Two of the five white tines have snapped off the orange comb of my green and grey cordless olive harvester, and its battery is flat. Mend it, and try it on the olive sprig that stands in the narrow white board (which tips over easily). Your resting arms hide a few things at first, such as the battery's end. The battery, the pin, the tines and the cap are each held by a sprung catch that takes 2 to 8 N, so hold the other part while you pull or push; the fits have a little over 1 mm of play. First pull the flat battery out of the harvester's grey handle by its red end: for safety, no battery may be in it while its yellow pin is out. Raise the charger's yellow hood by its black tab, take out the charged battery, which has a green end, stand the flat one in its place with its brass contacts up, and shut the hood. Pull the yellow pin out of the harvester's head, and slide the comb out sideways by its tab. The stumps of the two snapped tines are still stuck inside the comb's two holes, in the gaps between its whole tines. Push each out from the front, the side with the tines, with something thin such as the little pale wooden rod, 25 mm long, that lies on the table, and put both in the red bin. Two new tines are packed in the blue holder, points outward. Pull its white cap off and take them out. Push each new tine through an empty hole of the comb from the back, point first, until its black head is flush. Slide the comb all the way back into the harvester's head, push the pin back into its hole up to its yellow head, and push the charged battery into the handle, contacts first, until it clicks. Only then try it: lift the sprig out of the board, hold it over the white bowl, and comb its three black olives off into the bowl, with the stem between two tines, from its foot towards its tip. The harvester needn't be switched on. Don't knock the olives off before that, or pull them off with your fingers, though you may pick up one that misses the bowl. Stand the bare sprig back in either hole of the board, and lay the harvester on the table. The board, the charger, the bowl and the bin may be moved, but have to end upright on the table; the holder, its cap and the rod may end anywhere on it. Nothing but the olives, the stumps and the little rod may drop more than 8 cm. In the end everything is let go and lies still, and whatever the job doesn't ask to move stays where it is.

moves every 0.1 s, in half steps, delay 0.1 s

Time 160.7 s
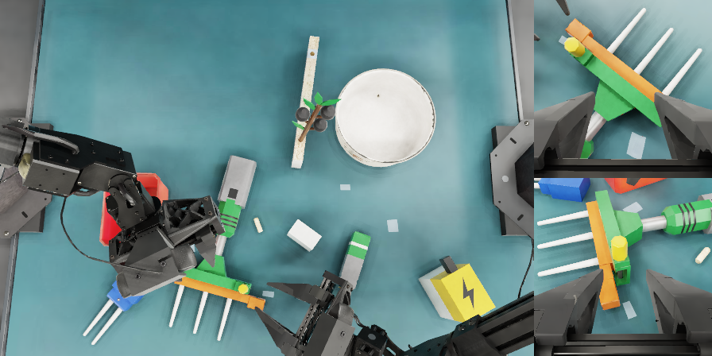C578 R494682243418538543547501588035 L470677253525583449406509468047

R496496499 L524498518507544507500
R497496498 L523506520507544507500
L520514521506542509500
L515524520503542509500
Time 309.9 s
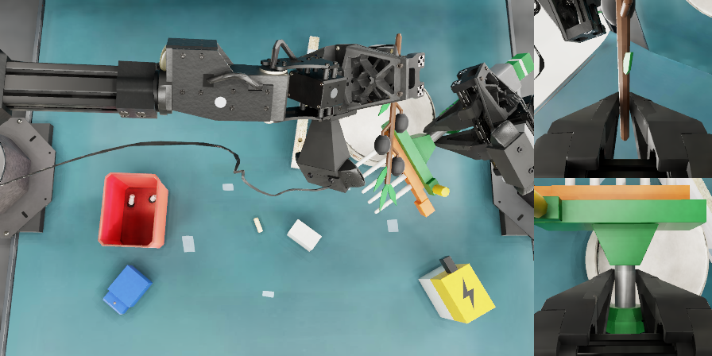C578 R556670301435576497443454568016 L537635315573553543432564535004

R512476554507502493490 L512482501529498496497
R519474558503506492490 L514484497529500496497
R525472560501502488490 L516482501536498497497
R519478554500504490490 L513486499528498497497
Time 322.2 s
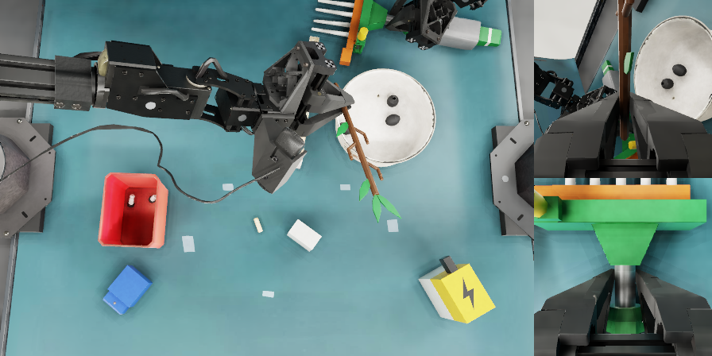C578 R550696364447584510520501598016 L522650306588547510463579452004

L480542494449502497497
L481542492449504497497
L481542492451504498497
L481542492448504499497
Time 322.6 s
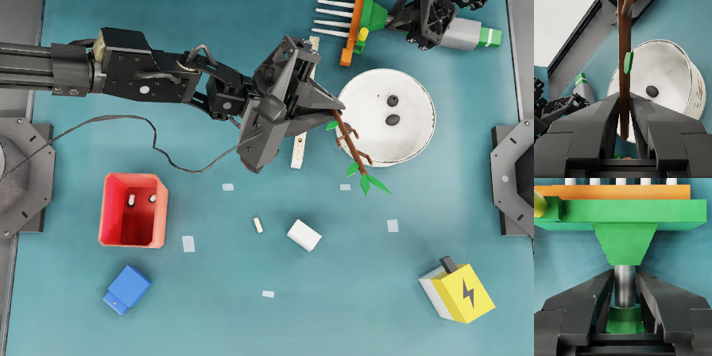C578 R550696363447584510520501598016 L520652304590543495465565433004

L480546494447504500497
L479550495448504501497
L481560497447504503497
L481564497446504505497
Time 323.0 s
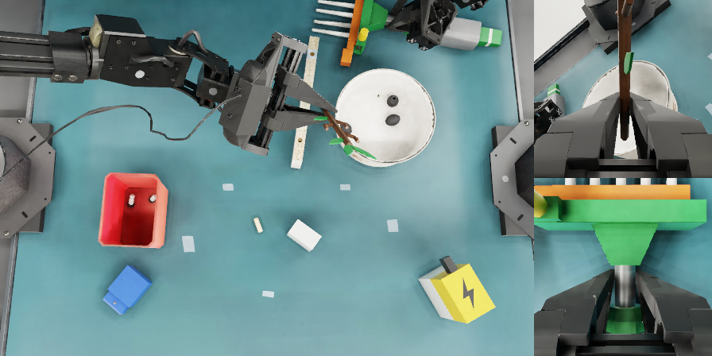C578 R550696363447584510520500598016 L517654303591535478464543417004

L482566498446504505497
L481570499446504505497
L481572499445504504497
L483576500449502504497
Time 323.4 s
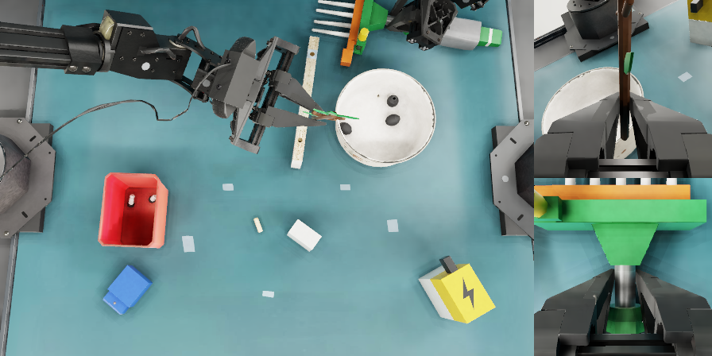C578 R550696363447584510520500598016 L515658302591526467461523411004

L486572500454500503497
L487566498461498505497
L488556499471498507497
L490552500483498508497
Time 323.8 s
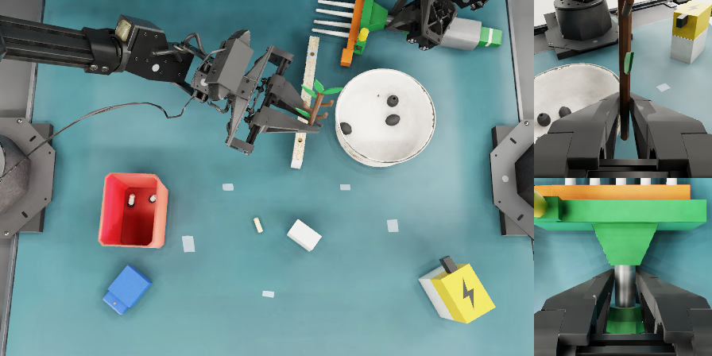C578 R550696363447584510520500598016 L514663301590518461459506409004

L491552503488496507497
L491554503490496508497
L492554502492496509497
L492554504493496507497
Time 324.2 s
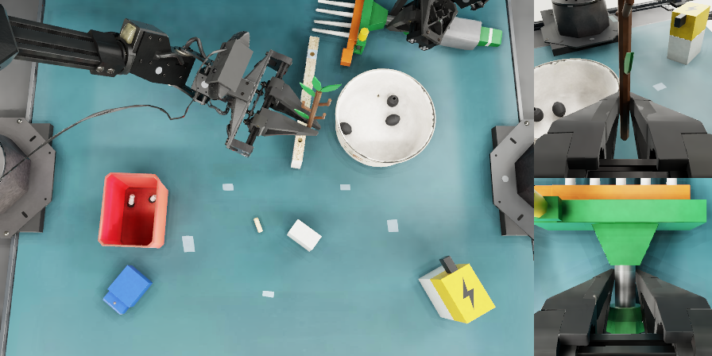C578 R550696363447584511520500598016 L514666301590517461460504409004

L492554502493498507497
L492548502493498507497
L491540503493496507497
L492538502493496507497
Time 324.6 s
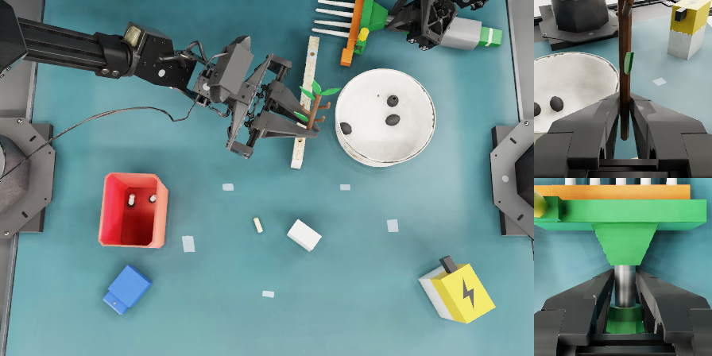C578 R550696363447584511520500598016 L514668301590517461459504409004

L491536503493496507497
L492536502493498507497
L492536502493498507497
L492528502494498506497
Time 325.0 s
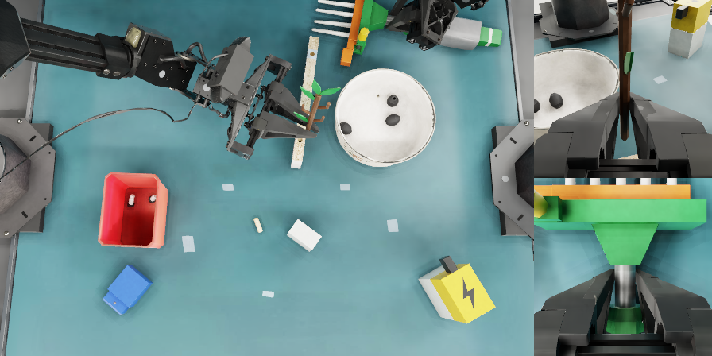C578 R550696363447584511520500598016 L513670301590518461460502408004

L494518501
L498510503
L499504502
hold
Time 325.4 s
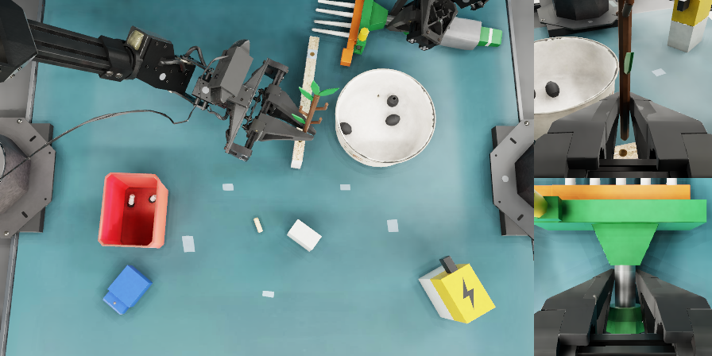C578 R550696363447584511520500598016 L513673302590519461461500408004

hold
hold
R499500502500500500525 L498504499
R498500499500500500525 L499504502
R498500499501500498518 L499508502
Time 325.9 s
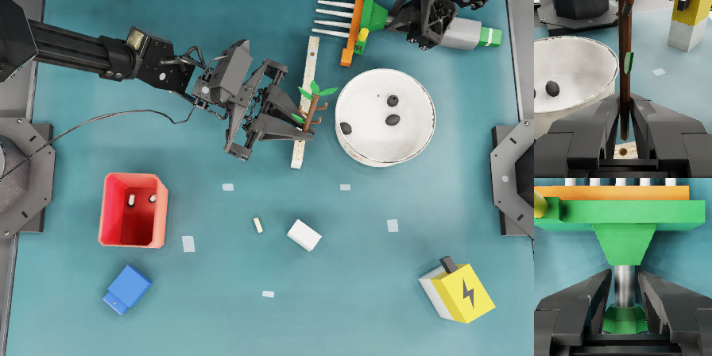C578 R550695364446584511520500598036 L512673301590518461460499408004

L498510503
R500476500 L498508503
R500450500 L496508502
R475442505500498493479 L498510503
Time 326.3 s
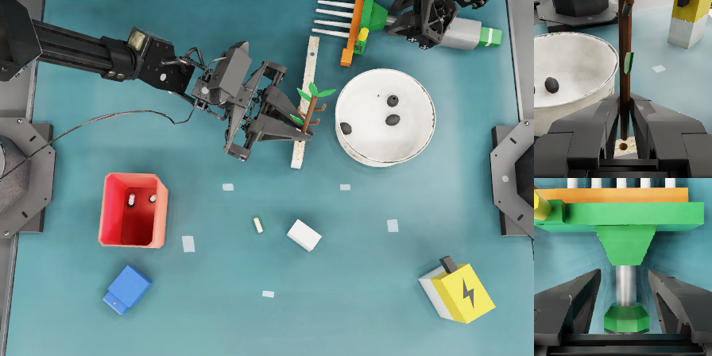C578 R550692363447584511521501598039 L512674302590518461460500408004

R452448511501498484479 L498512503
R427470511501496477487 L501510503
R420488511503494473500 L500510500
R435500514503494478500 L502506501
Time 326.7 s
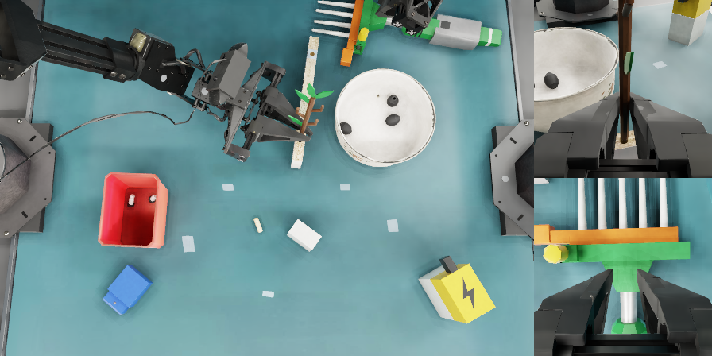C578 R540685364456589510522500598018 L512676302590519461461499408004

R442502514503496478500 L502506501
R450504517502498479500 L500506500
R451502515502498482500 L502506501
R458502512502498487500 L501504498
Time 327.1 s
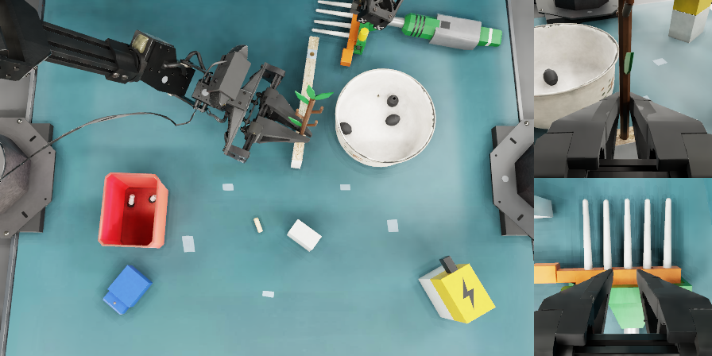C578 R530685365467594509521498598018 L512678302590519461461499408004

R471502511502498489500
R481508511503498492500
R483512510
R483516508502500497500
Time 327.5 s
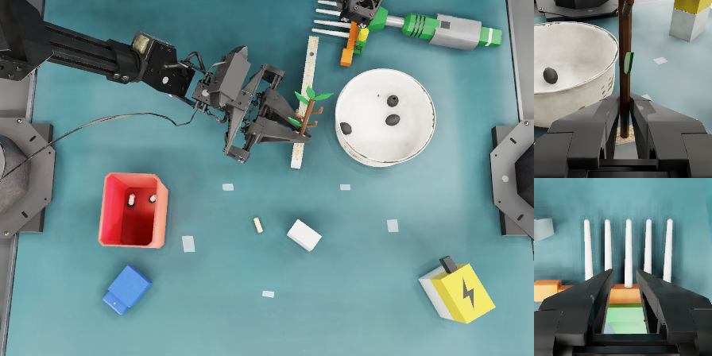C578 R526687366472596509519496598018 L512678302590519461461499408004

R486514507
R484512506502500497500
R484512509
R487510508502500497500
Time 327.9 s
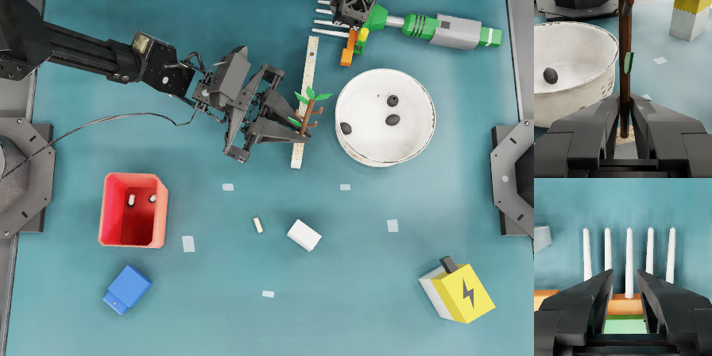C578 R524689366474596509519496598018 L512678302590519461461499408004

R491506506
R493500507
R496500507
R496500507
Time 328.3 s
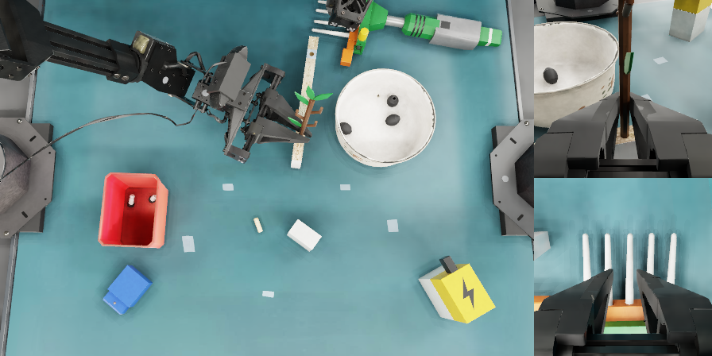C578 R524690367475596509519496598018 L512678302590519461461499408004

R497500505
R497498505
R498500503
R496500502
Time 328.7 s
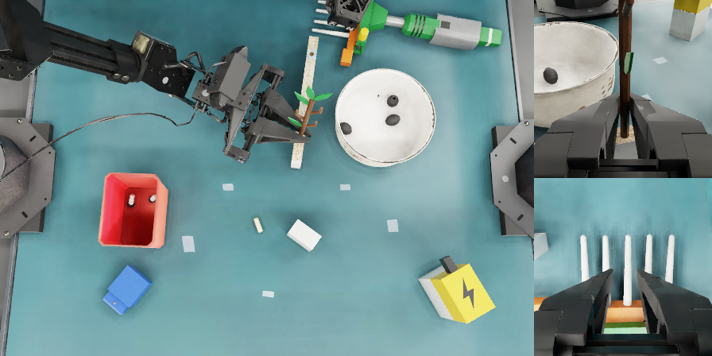C578 R524690367475596510519495598018 L512678302590519461461499408004

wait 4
R503512502 L500506500
R504526505 L501510503
R505532503 L499512502
R507532500 L502512501
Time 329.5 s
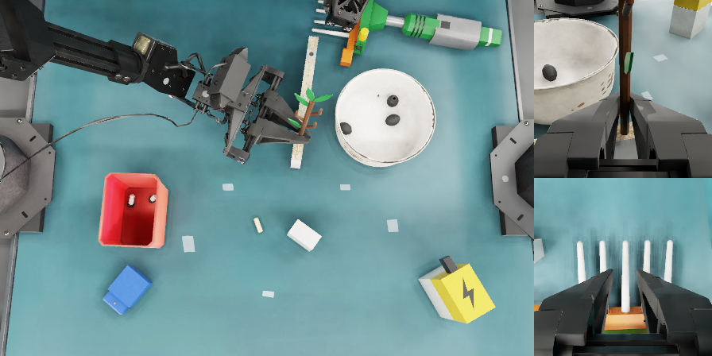C578 R522692368474596511519494598018 L511680302590519461461499408004

R510528500 L502506501
R511528498
R514522497
R514516500
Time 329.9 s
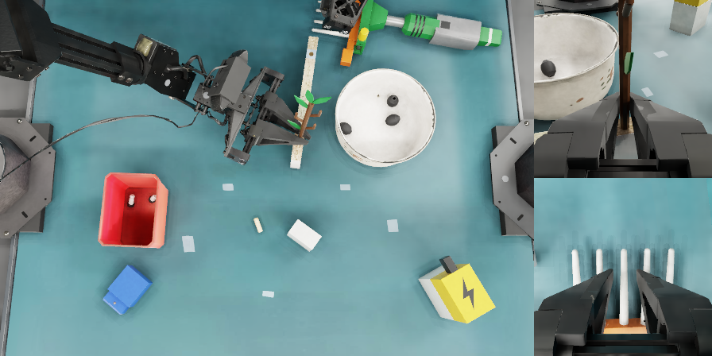C578 R522695369473596511519494598018 L511681302590519461461499408004

R517512504
R516510508
R515508513
R514504515
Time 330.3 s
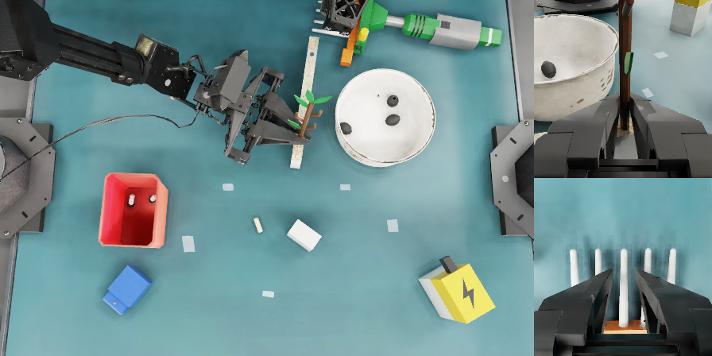C578 R523696369474596510519494598018 L512681302590519461461499408004

R510500517
R508500513
R509500508
R508500506
